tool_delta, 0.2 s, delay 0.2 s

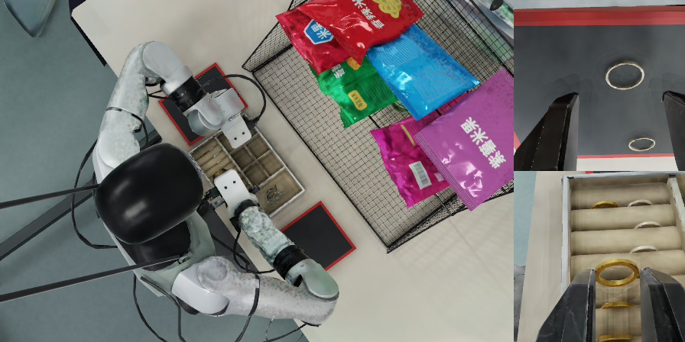R -73 1181 213, -47 52 71, 84 0 55, 18. L -90 1191 363, -21 95 25, -81 -2 -59, 35. Camera 1220, 0 98 19, 100 0 0

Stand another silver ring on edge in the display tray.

R490499508500500500495 L502502509500500500501
